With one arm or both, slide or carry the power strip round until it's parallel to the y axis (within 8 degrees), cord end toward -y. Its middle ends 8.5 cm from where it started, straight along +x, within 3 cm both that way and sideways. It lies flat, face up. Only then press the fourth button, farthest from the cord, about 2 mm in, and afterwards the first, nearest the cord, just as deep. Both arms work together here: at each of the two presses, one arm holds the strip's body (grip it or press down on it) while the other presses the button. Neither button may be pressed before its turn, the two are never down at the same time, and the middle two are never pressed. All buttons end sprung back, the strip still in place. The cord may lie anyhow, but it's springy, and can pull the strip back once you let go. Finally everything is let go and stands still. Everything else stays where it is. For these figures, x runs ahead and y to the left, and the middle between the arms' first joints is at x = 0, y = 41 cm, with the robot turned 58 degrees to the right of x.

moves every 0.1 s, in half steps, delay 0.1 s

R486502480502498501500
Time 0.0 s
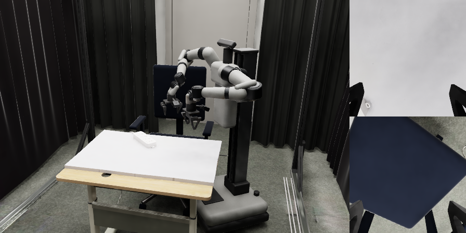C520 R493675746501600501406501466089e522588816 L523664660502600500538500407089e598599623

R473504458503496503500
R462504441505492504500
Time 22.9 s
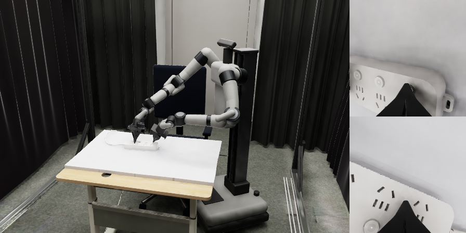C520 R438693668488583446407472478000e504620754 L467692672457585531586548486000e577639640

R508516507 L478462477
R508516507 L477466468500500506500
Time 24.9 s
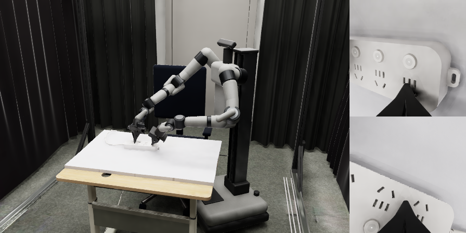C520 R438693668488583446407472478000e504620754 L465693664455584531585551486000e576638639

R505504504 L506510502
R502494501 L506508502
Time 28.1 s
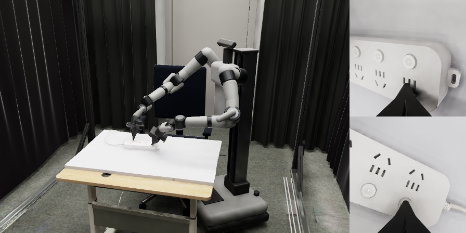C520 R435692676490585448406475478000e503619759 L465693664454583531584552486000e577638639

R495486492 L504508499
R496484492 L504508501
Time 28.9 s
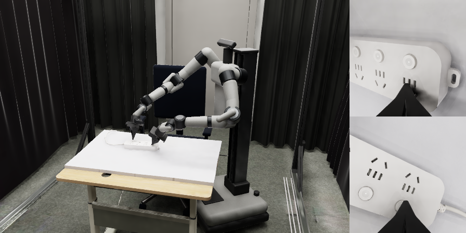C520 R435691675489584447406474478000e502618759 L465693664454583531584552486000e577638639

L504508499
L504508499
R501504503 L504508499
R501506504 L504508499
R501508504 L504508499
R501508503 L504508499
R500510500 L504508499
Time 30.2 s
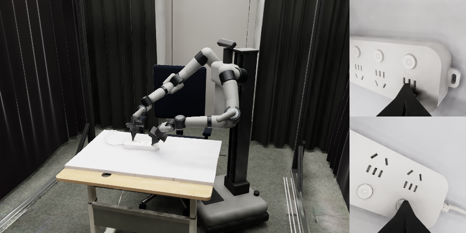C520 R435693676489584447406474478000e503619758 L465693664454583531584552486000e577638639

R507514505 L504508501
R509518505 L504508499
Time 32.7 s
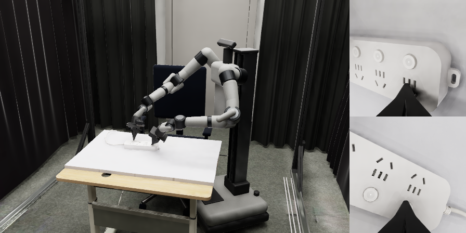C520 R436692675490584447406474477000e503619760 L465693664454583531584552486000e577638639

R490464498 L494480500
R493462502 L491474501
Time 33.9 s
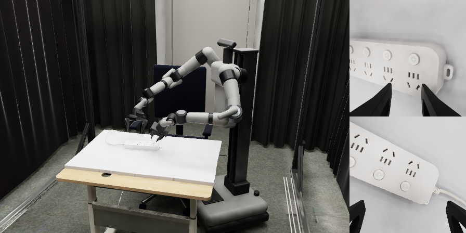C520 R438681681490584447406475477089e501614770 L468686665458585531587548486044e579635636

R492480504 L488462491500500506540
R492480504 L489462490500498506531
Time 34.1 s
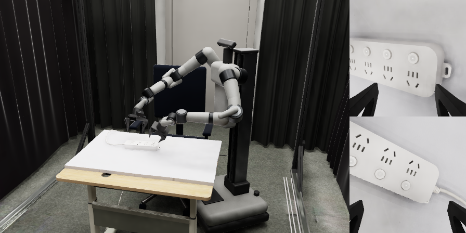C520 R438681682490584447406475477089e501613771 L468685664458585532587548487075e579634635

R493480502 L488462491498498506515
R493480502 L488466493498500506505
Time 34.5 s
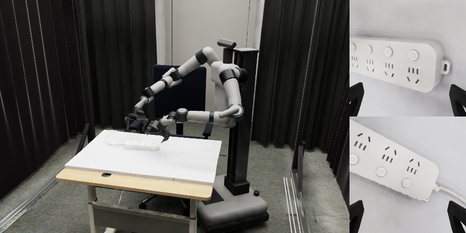C520 R438680682490584447406475477089e501613772 L469684664458585532587548487089e580633635

R493482502 L488464493498500506500
R493482502 L489466494498500506500
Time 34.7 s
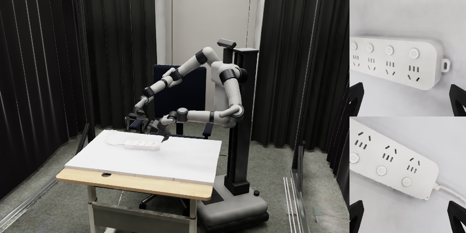C520 R438680683490585448406475477089e501613772 L469683664458585532587548487089e580633635

R493480502 L488462493499498508500
R495480502 L488462493499498508500
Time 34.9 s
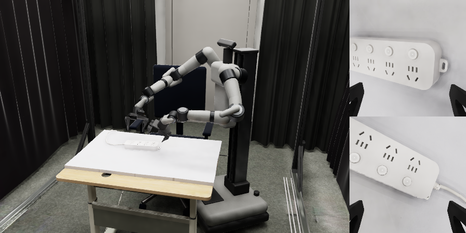C520 R438680683490585447406475477089e501613773 L470682664458585531587548486089e581632634

R495480502 L488464493500498506500
R493480502 L489468494
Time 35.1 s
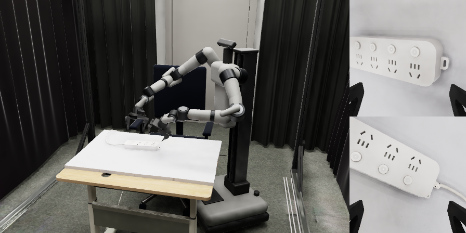C520 R439679684490585448406475477089e501612773 L470681663458585531586548486089e581632634

R491482501 L486470493500498506500
R492482499 L485472495498500506500
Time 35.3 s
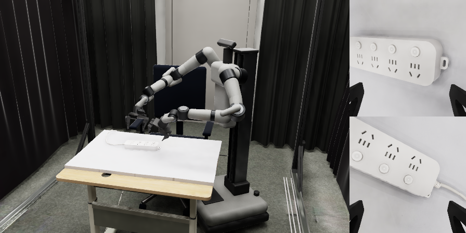C520 R439679684490585448406475477089e501612774 L470680663457585532586548486089e581632633

R492484497 L485474495
R492484497 L487476495
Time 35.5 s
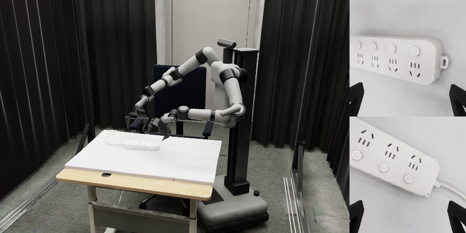C520 R438679684490585448406475477089e501612774 L470680663458585531587548486089e581632633

R492486497 L486476497500498506500
R496492499 L487478495
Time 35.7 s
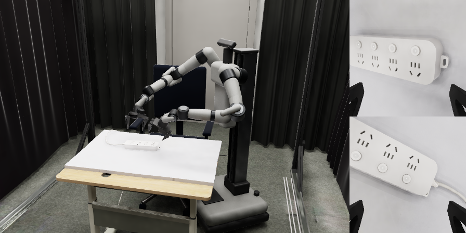C520 R438678684490585448406475477089e501612774 L470680663457585531586549486089e581631633

R498496499 L492486499
L496492501
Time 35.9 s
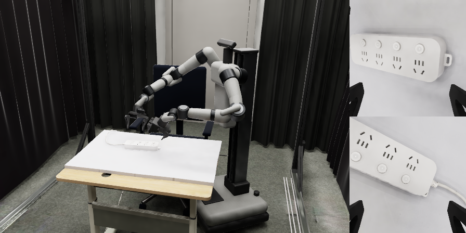C520 R438677684490584447406474477089e501612774 L469678663456584531586549487089e581631633

R496498501 L497496501
R496498499
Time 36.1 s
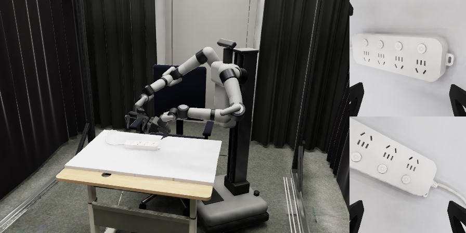C520 R438677684490584447406474477089e501612774 L469678663456584531586550487089e581631633

hold
hold
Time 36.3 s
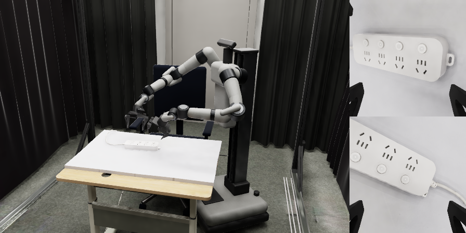C520 R438677684490584447406474477089e501611774 L469677663456584531586550487089e581631633

hold
hold
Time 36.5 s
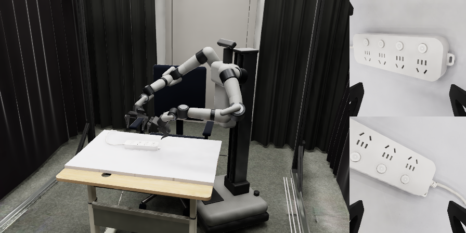C520 R438677684490584447406474477089e501611774 L469677663455584531585550487089e581631633

hold
hold
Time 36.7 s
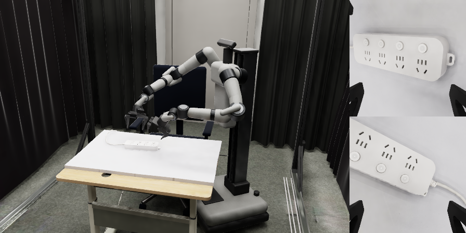C520 R438677684490584447406474478089e501611774 L469677663455584531585550487089e581631633

hold
hold
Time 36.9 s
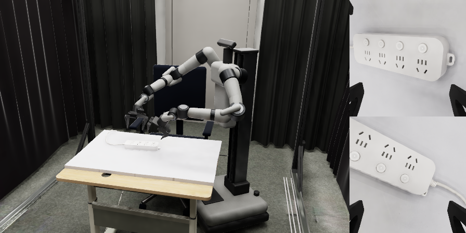C520 R438677684489584447406474478089e501611774 L469677663455584531585550487090e581631633

hold
hold
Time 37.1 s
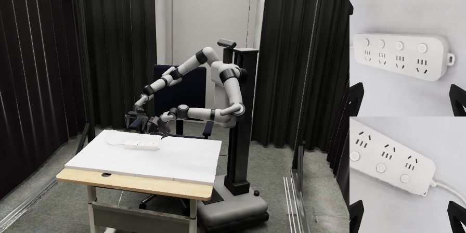C520 R438677684490584447406474478089e501611774 L469677663455584531585550487090e581631633

hold
hold
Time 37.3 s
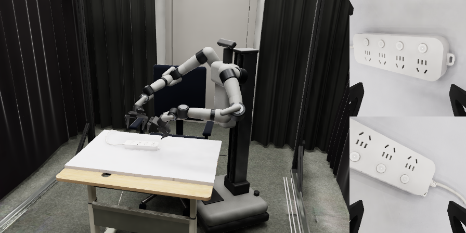C520 R438677684490584447406474478089e501611774 L469677663455584531585550487090e581631633

done
